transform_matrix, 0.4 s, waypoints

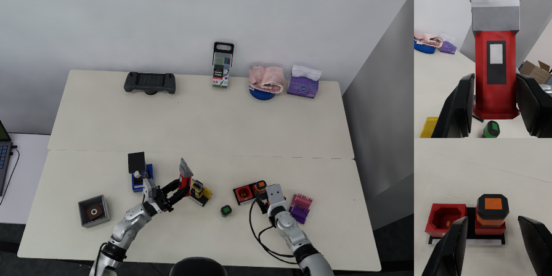R 378 -201 71, 81 29 -50, 35 -94 3, 49. L 337 65 206, 57 -80 17, -76 -44 47, 36. Camera 26 -6 1099, 47 1 -88, 4 -100 1
right matrix: 0.465 0.350 0.813 0.378 0.198 -0.936 0.290 -0.201 0.863 0.026 -0.505 0.071; gripper: 0.049
left matrix: 0.299 -0.764 0.572 0.337 0.398 -0.445 -0.803 0.065 0.867 0.467 0.171 0.206; gripper: 0.036

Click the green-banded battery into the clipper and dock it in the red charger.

right matrix: 0.460 0.341 0.820 0.369 0.195 -0.939 0.282 -0.192 0.866 0.031 -0.499 0.081; gripper: 0.050
left matrix: -0.036 -0.646 0.763 0.334 0.194 -0.753 -0.629 0.075 0.980 0.125 0.152 0.202; gripper: 0.000
